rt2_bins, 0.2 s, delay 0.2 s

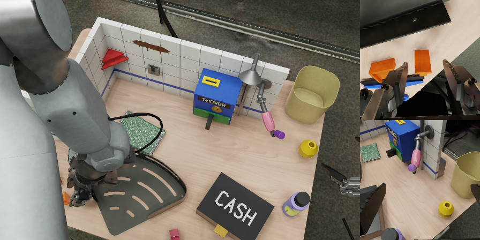R 454 -143 252, 50 71 -50, 82 -57 0, 100. L 219 418 45, -27 41 -87, -85 -53 1, 43. Camera 83 78 994, 41 14 -90, 32 -95 0

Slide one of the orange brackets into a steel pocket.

0 128 128 128 128 128 128 0 127 129 123 127 128 129 143
